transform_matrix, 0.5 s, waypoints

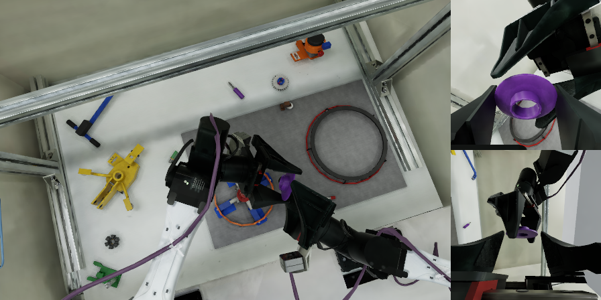R 238 -66 329, 71 69 14, -18 -2 98, 86. L 246 -67 330, -31 -89 -32, -64 45 -62, 69. Camera 233 70 956, 18 -5 -98, -28 -96 0
right matrix: -0.684 -0.180 0.707 0.238 0.721 -0.018 0.692 -0.066 -0.112 0.984 0.142 0.329; gripper: 0.086
left matrix: -0.697 -0.644 -0.315 0.246 -0.008 0.446 -0.895 -0.067 0.717 -0.621 -0.316 0.330; gripper: 0.069

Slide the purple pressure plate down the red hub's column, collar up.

right matrix: -0.632 -0.108 0.767 0.198 0.773 -0.017 0.634 -0.089 -0.056 0.994 0.094 0.300
left matrix: -0.699 -0.642 -0.315 0.246 -0.007 0.446 -0.895 -0.066 0.715 -0.623 -0.316 0.331; gripper: 0.028
